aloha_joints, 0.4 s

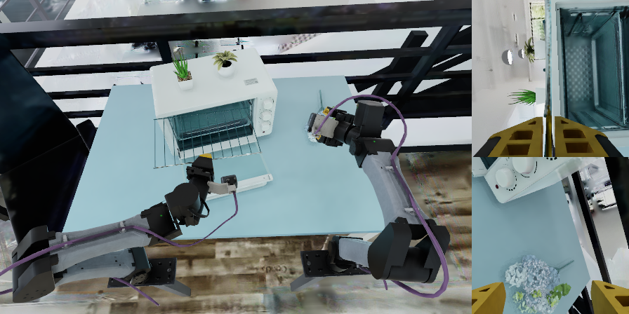R joints -7 71 59 -22 -24 -77, 379 -291 260, 80 31 -51, 59 -29 75, 55. L joints -66 62 35 23 -51 88, 248 71 288, 96 -26 -5, -4 3 -100, 4. Camera -140 -4 893, 54 0 -84, -4 -100 -2
[-1.148, 1.086, 0.607, 0.403, -0.883, 1.531, 0.04, -0.121, 1.240, 1.035, -0.388, -0.413, -1.338, 0.59]

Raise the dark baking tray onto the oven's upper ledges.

[-1.055, 0.819, 0.642, 0.114, -0.927, 1.525, 0.00, -0.127, 1.286, 1.002, -0.250, -0.516, -1.486, 0.50]
